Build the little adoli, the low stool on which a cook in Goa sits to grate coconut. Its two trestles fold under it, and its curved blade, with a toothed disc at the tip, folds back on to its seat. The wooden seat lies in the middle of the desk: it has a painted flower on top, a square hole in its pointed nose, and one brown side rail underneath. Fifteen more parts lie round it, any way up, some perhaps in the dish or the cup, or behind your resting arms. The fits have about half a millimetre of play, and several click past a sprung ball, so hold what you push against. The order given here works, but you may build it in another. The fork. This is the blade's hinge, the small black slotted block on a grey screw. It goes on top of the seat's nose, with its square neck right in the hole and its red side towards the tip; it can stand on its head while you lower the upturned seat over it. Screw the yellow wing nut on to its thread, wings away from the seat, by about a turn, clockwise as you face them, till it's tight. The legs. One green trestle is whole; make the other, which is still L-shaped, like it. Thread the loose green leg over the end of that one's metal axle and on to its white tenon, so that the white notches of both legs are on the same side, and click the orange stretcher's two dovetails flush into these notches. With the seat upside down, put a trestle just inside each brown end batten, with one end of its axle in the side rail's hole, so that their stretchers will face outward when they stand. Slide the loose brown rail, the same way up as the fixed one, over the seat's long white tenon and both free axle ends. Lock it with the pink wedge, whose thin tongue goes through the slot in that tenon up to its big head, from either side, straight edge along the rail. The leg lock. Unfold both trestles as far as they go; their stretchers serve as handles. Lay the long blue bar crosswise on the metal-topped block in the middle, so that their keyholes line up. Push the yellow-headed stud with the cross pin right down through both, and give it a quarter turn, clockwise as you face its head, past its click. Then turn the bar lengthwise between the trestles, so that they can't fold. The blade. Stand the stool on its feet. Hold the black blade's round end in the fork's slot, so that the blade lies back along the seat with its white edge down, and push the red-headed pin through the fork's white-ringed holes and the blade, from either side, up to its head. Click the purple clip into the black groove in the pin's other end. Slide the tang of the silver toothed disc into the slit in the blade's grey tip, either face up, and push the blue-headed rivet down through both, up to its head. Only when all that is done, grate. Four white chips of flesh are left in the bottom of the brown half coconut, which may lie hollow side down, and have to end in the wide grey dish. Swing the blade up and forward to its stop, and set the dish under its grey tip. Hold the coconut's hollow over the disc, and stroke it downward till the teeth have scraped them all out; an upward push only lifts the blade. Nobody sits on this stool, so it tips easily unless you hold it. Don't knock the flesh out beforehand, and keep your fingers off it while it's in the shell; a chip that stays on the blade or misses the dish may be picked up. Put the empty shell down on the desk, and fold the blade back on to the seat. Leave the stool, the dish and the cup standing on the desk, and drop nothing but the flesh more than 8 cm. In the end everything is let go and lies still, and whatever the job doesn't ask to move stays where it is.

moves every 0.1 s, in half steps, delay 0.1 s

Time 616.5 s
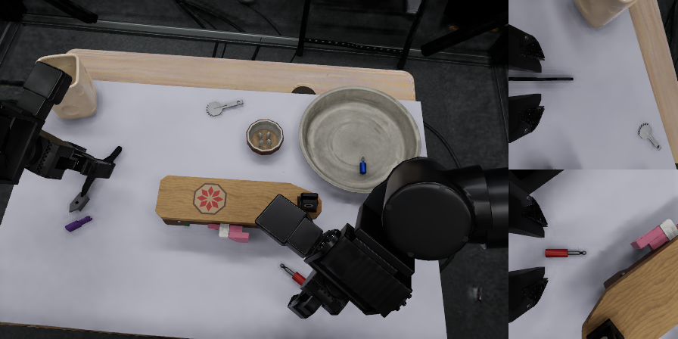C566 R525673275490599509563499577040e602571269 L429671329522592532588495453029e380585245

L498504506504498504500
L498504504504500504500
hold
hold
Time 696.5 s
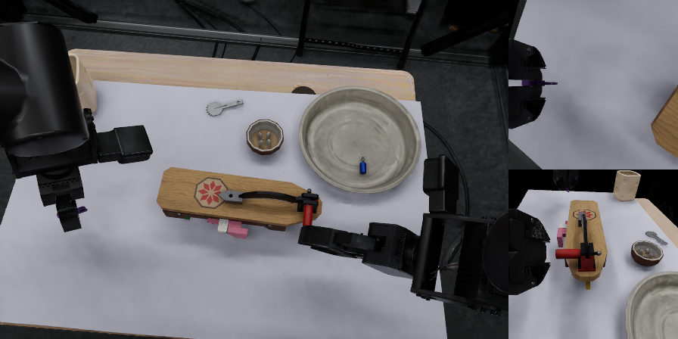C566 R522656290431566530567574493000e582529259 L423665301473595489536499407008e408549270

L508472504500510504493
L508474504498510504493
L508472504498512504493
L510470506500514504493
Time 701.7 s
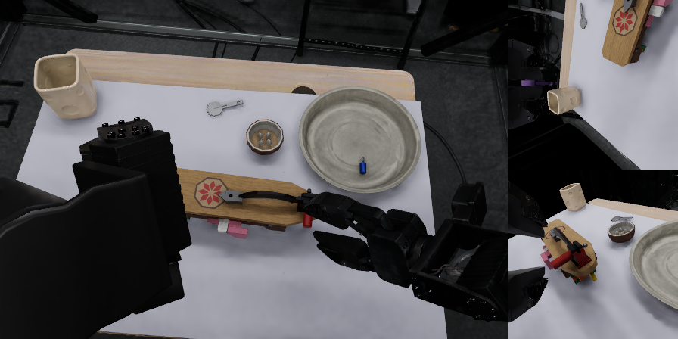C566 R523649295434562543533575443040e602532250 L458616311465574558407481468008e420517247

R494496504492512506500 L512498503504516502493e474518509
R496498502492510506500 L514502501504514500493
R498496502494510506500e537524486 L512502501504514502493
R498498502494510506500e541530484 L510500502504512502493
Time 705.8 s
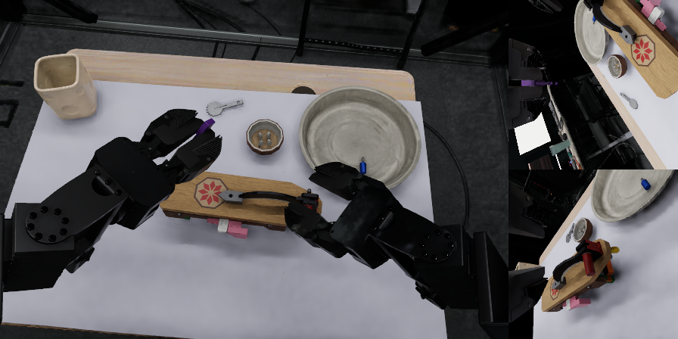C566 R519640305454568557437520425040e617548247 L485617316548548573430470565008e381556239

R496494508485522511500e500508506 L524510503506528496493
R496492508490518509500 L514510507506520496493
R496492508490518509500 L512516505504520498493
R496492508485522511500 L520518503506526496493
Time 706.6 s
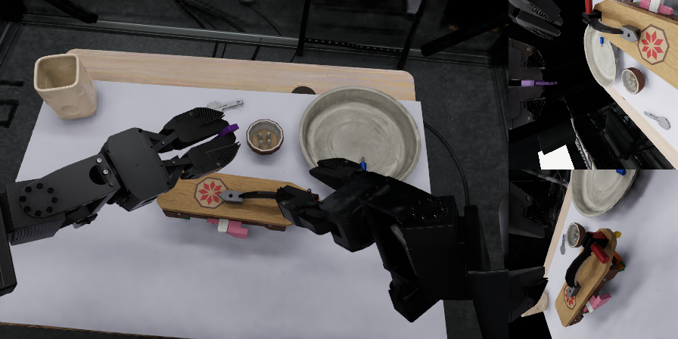C566 R518637308461573556417498444040e615549250 L494620317572539556454467582008e379566239

R496492508490518509500 L514526505502522496493
R494494508488520509500 L520522503502524494493
R496492510488520509500 L518524505502522496493
R496492508488518509500e502514508 L518526503502524496493
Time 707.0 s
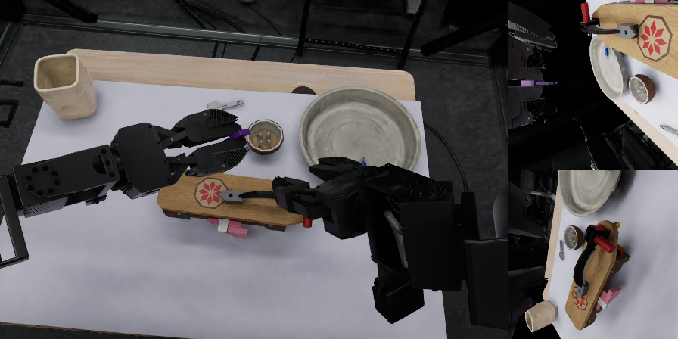C566 R517636309464576554410486460040e615550251 L498625318584535542469466589008e381567245

R496492510488518509500e502516508 L518524503502526494493
R494492508488520509500 L518526503500524494493
R494490510490520509500 L518528503500524494493
R494492508490518509500 L520526503502526494493
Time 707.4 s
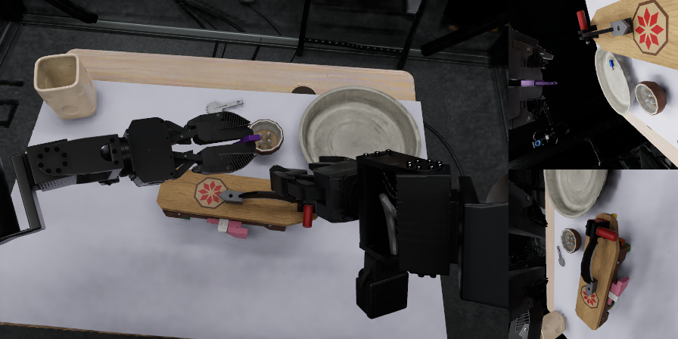C566 R517635311467578553406478473040e614551252 L501628318591530529482465592008e385567253

R496494508488518509500 L520528505502524494493
R496496504494512506500 L512518503500514498493
R496494506494510506500 L512516501500514498493
R496496502490512507500 L516514501500518494493e524530531
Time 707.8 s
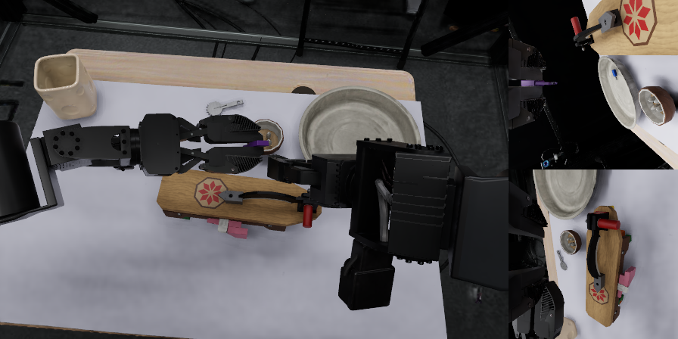C566 R516633312468580551405471486040e614552254 L504632319595527516495465593008e391571262

R496494508492514508500 L516520503500518494493e528536533
R496494506492514506500 L514518503500516496493
R496496504492512506500 L514514503502516496493
R496494506494510506500 L514512503502514496493
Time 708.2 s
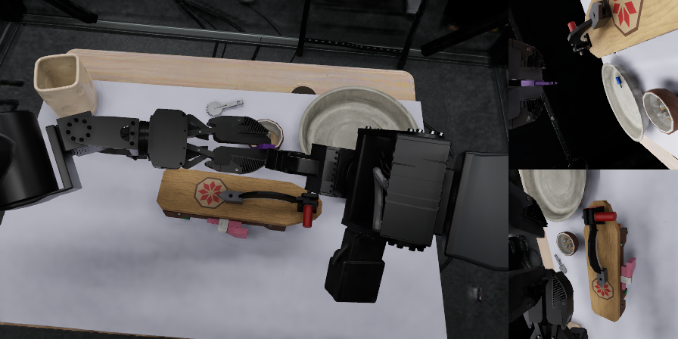C566 R516633313469582548406466498040e613552254 L507635319597524504505464593008e397576268

R498496504494510506500 L512512503500512496493
R498496504494510506500 L512510501500512496493
R498498504496508504500 L510510502500512496493
R498498504496508504500 L510508502500510498493
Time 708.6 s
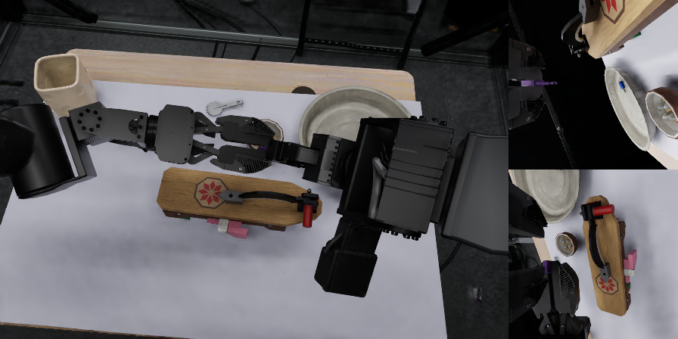C566 R516632314469583547408462507040e613553255 L509638319598521495513463592008e402580272

R496498502496506502500 L508506502500506498493
L508504500502506498493
Re504510502 L508506500502508498493
Re504510500 L508504500500508498493
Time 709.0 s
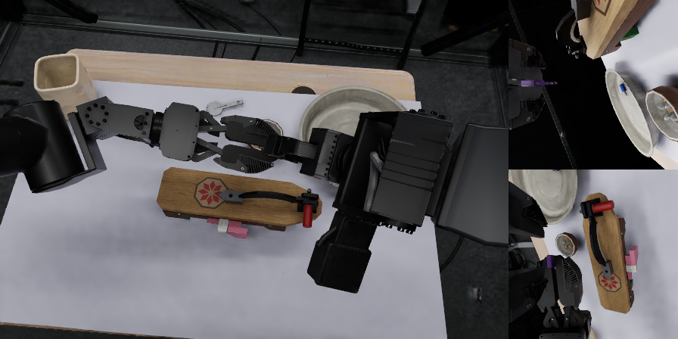C566 R515631314470584546409461511040e612553256 L510639319597520489518462591008e405584275

L508504502500508498493
L508504502500508498493
L508506502500506496493
L508506500500506496493
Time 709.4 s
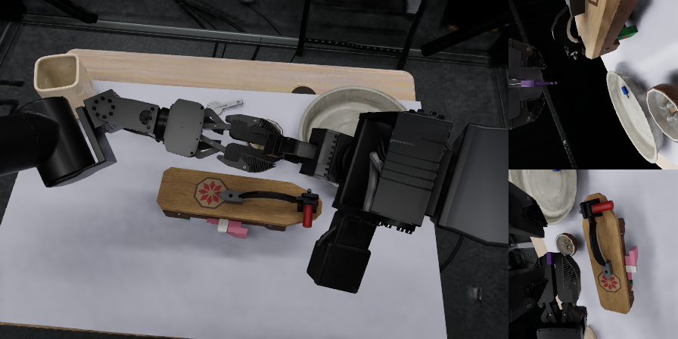C566 R515631314470584546409461511040e612554256 L511640319597518484522462590008e409587277

L508506498500508498493
L508504500502508498493
L508504502502506498493
L508504502500506498493
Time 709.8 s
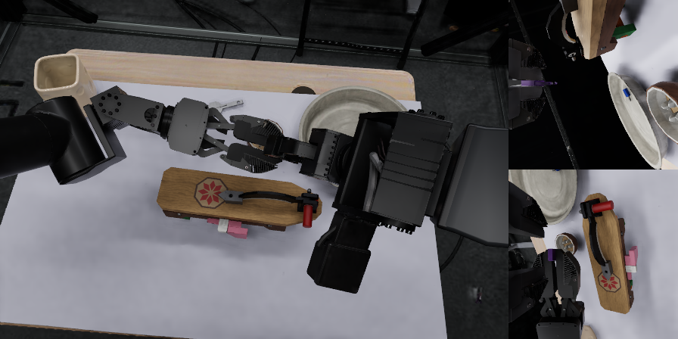C566 R515631314470584546409461511040e612554256 L512641319596517479526461588008e412590278

L506500500
hold
hold
hold
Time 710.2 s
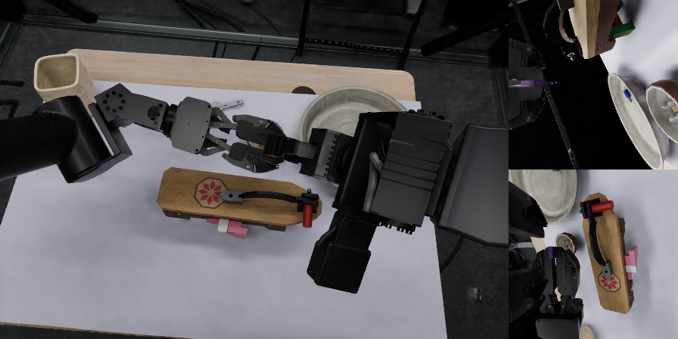C566 R515631314470584546409461511040e612554256 L513642320596516477527461588008e414592279

R496512508502500502500
R493522516
R497524512
R498520510
R498518510
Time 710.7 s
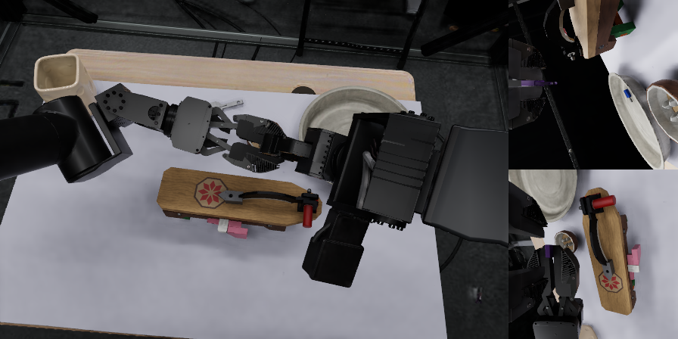C566 R514634317469583547409460510040e611555258 L513641320596516477528461588008e414592279

R498518508
R500510504
R498510504
R498514506
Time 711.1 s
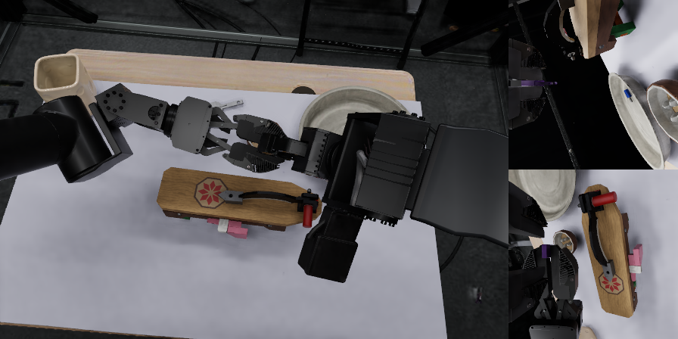C566 R513637318469583547409460510040e610556260 L513641320596516477528461588008e414592279

R498516506
R498514506
R500508504
R502506502
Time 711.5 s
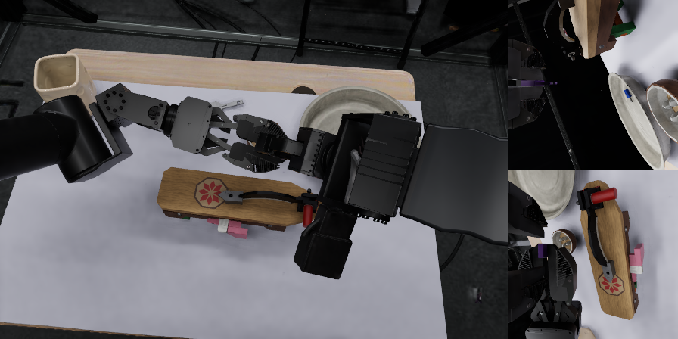C566 R512639319469583547409460510040e609557261 L513641320596516477528461588008e414592279

hold
hold
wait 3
R500500500500500500461
R500500500500500500461
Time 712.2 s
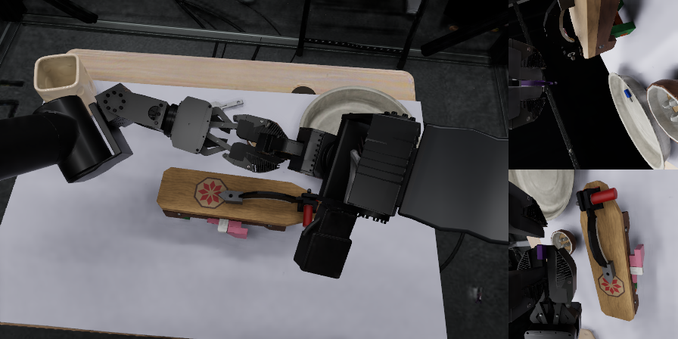C566 R513639320469583547409460510031e608557261 L513641320596516477528460588008e414592279

R500500500500500500470
R500500500500500502482
R500500500500500502482
R500500498500500500482
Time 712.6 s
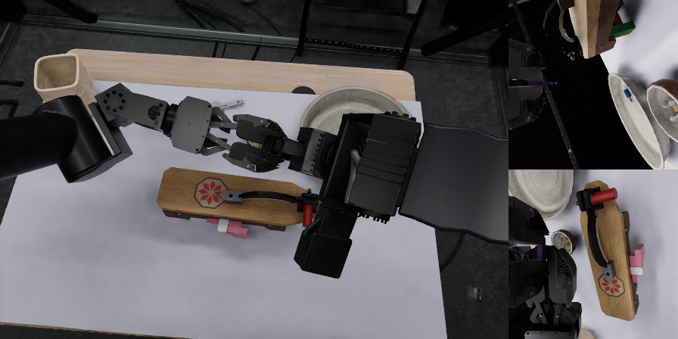C566 R513639320469583547409460511019e609557261 L513641320596516477528460588007e414592279

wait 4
L500500500500500500516
L500500500500500500516
L500500500500500500513
L500500500500500500506
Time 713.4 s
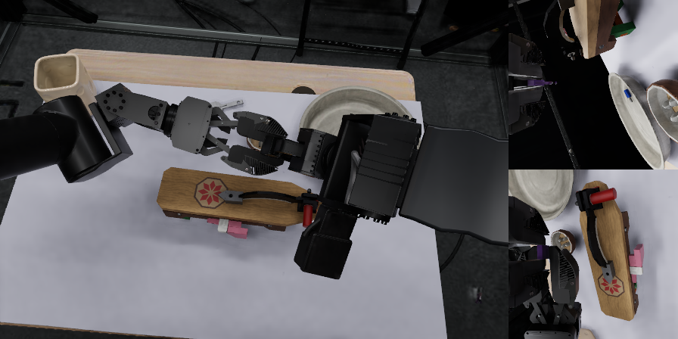C566 R513639319469583547409460511019e609557261 L513641319596516477528460588018e414592279

hold
hold
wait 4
L492500502
L484498503
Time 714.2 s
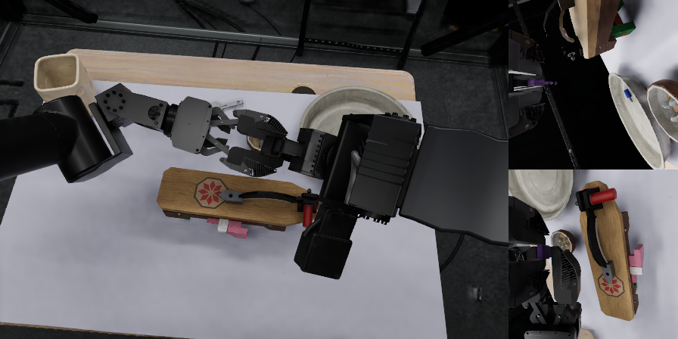C566 R513639319469583547409460511019e609557261 L513641319596516477528460588022e414592279

L480498507
L482500507
L484500505
L484500505
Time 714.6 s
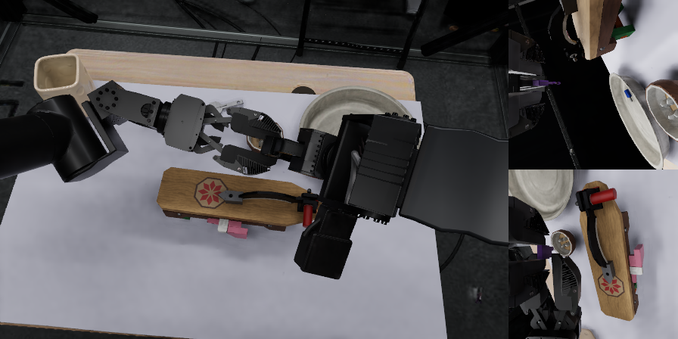C566 R513639319469583547409460511019e609557261 L510641320596516477528460587022e413592278

L486500505
L488500505
L488500505
L488500505
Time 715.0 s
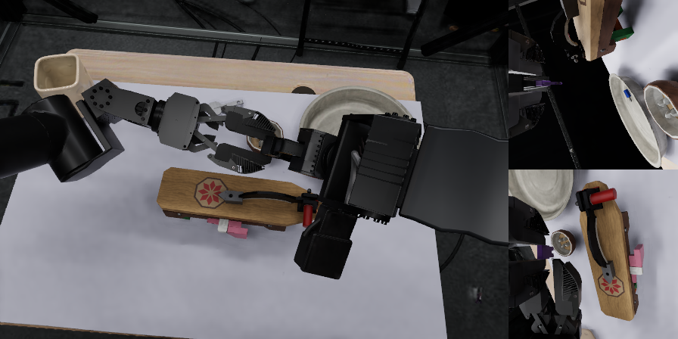C566 R513639319469583547409460511019e609557261 L508640320596516477528460587022e412592278

L488500503
L488500503
L488500503
L490500503
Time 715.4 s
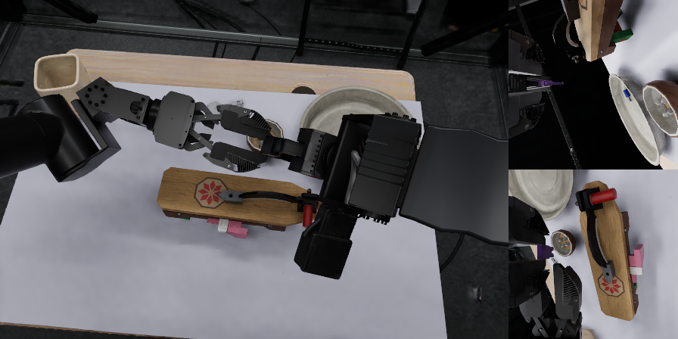C566 R513639319469583547409460511019e609557261 L507640321596516477528460587022e412592278

L488500505
L488500505
L488500505
L490502503
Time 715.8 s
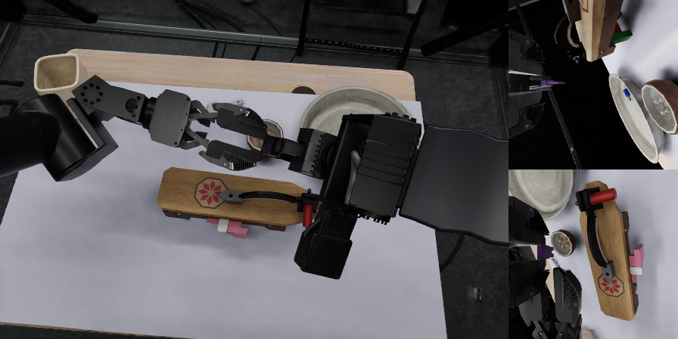C566 R513639319469583547409460511019e609557261 L505640321596516477528460587022e411592277

L488502503
L490502503
L494500504
hold
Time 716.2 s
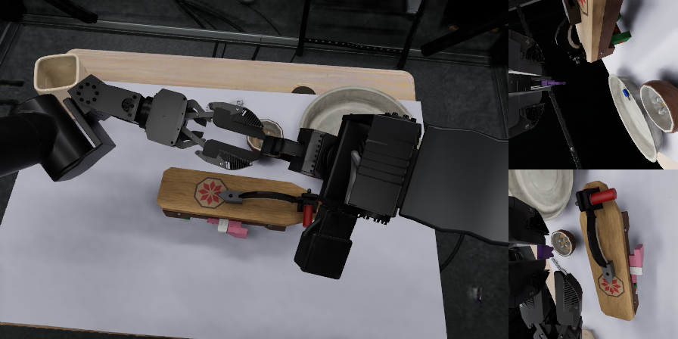C566 R513639319469583547409460511019e609557261 L504640322596516477528460588022e410592277

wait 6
R508498492490498492490 L492506496511500511500
R519498483479496485490 L484512491521500519500
R512492495485496489490 L482506495517502515500
R514492497487496487490 L482506493517502515500
